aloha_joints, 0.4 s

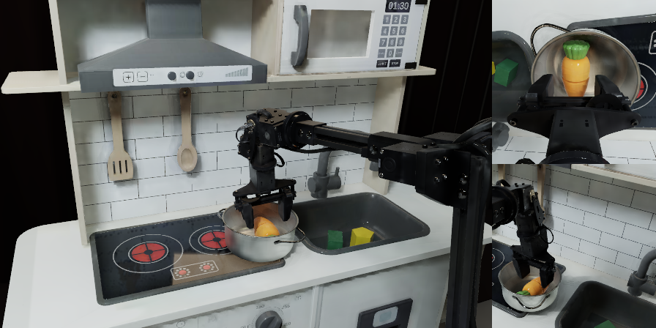R joints 11 9 -2 -9 80 22, 337 41 59, 9 -14 -99, 16 98 -12, 52. Camera -194 333 385, 84 -40 -37, -42 -91 3
[0.199, 0.153, -0.031, -0.161, 1.398, 0.380, 0.92]

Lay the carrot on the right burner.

[0.207, 0.178, 0.068, -0.168, 1.285, 0.398, 0.21]
